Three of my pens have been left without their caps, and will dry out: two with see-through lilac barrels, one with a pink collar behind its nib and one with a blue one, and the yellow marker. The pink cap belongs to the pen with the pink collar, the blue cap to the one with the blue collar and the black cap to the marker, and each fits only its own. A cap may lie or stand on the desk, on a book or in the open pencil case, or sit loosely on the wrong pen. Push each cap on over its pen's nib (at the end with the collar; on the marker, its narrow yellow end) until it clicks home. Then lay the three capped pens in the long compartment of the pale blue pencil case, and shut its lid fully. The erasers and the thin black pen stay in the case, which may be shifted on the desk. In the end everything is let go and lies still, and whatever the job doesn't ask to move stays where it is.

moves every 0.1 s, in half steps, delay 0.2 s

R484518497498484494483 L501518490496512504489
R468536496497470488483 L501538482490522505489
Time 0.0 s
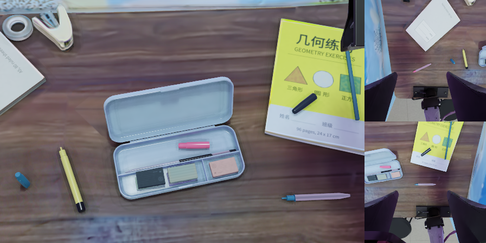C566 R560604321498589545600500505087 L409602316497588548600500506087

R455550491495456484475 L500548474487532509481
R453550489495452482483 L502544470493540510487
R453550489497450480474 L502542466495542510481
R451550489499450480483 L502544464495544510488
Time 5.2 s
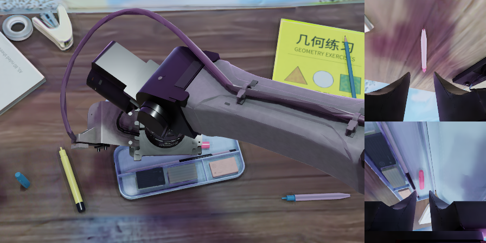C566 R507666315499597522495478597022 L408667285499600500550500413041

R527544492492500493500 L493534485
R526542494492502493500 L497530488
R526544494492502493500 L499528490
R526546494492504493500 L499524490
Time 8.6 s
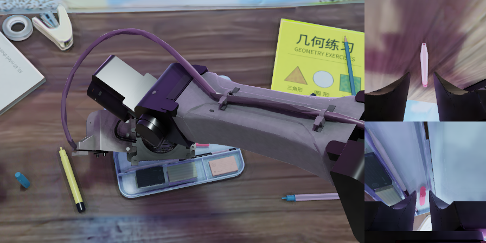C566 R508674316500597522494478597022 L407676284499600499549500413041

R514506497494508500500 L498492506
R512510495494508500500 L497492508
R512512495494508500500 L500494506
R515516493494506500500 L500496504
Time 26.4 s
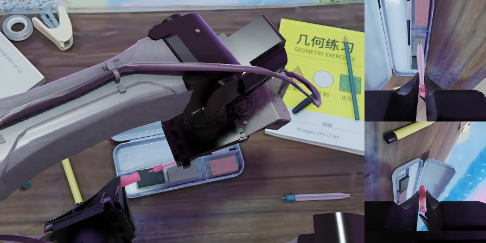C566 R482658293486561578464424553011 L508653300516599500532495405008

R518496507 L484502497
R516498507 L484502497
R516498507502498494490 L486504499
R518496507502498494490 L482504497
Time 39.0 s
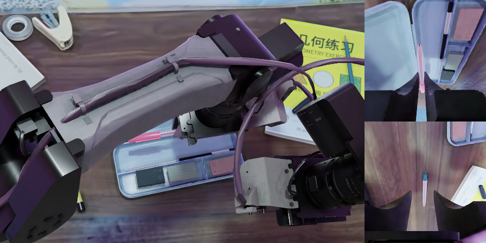C566 R550661290473596510491487599039 L508664316494599513519514403008

R504500500 L504510504498498498493
R504500500498502500500 L505522508498494498493
R506500500 L505532508498494498493
R504500500498502502500 L502542504
R504500500496500502500 L498548496496496504493
R502500498 L493546491494498506493
R502498498496498504500 L494540494494498506493
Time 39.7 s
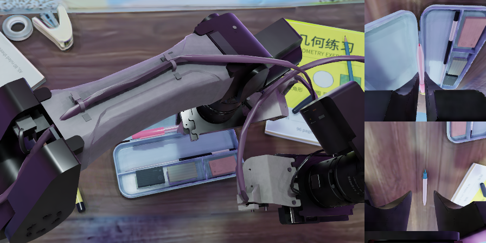C566 R551660290473596510493487599039 L509666318496599515521515403008

R502500498494500504500 L495538492494498506493
R502500498494500504500 L496534494494498504493
R502498498494498504500 L494532494494498506493
R502500498494498502500 L495530492494498506514
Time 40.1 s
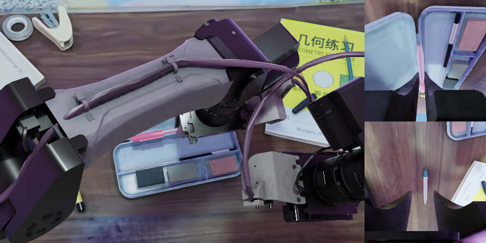C566 R552660290472596509494489599039 L509668318497599515521515403008

R502500498494498502500 L496528494494498504510
R504502498494498502500 L496528494494498506508
R506502498494498502500 L496528494494498506500
R504502500494498502500 L496518494496498504500
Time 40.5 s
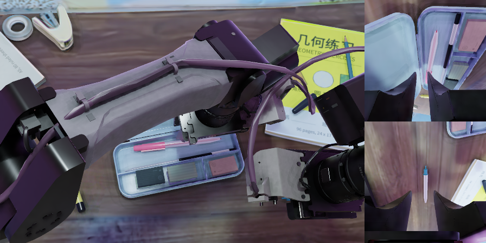C566 R553659290471596507494491599039 L509668318496599515521515403018

R504502500494498504500 L496502494496498504500
R504504500494498504500 L498474496
R506506500492498503500 L502452498
R504506500492498501500 L490442493500484494505
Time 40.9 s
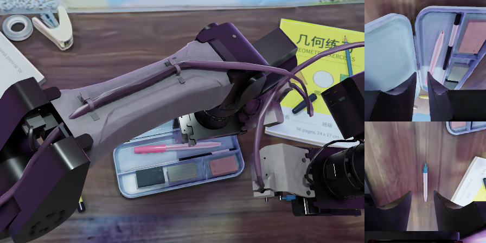C566 R554659291470595506495492600039 L507669316493599512520513403018

R504508500494498502500 L469446482501472492505
R502506498 L462452475501470492500
R502508498 L452438475503468488506
R502508498494498504500 L446432472503466488506
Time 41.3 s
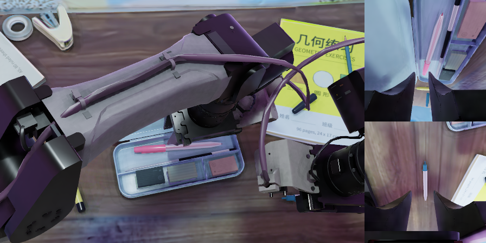C566 R556659291470595504495494600039 L502666314490599508529511405022

R504510496494498502500 L446438474503466488500
R502512496494498502500 L439448476503466488507
R502512496494498502500 L434456474501466488507
R504512494494498502500 L432458473501466490500
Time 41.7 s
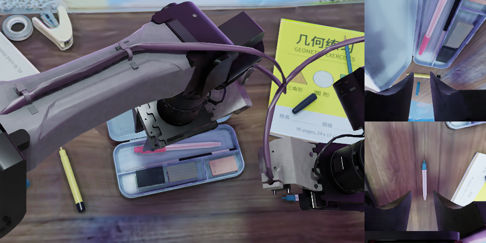C566 R556659292470595504495494600039 L492659310491599506544510411031

R504514494494498502500 L429460477503466490506
R502514494494498502500 L429466477503466490506
R503516492492498501500 L427470477501466490500
R503518490492500501500 L427476479501466490500
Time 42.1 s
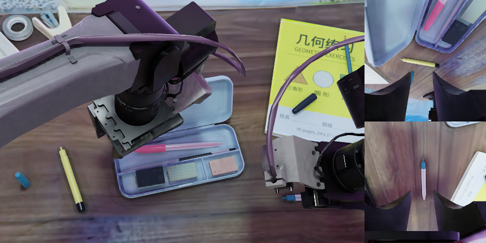C566 R557660292469595504496495600039 L478655306491600503559508420040

R505518492492500501500 L425482481503466490500
R505518490492500501500 L431484481503468490500
R505520490492498501500 L433492483503468492500
R503520490492498501500 L439498486501470492500
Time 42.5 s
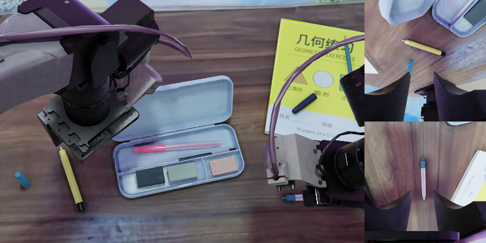C566 R558660293469595503496496600039 L464654303493600500574505432040

R503522488492498501500 L447502486501472492500
R501522488492498501500 L465498490503480492500
R501522488492498501500 L474498492504484494500
R501522488492498499500 L480500495504484494500
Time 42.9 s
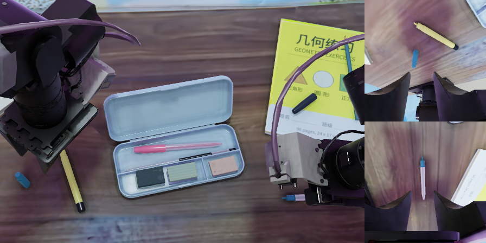C566 R559661293468595502496496600039 L454656301495600497583503445040

R501522488494500500500 L480502495502484494500
R503522488494500500500 L482502495502486494500
R503522486492500499500 L486498495504488494500
R503522484492500499500 L488498495504490496500
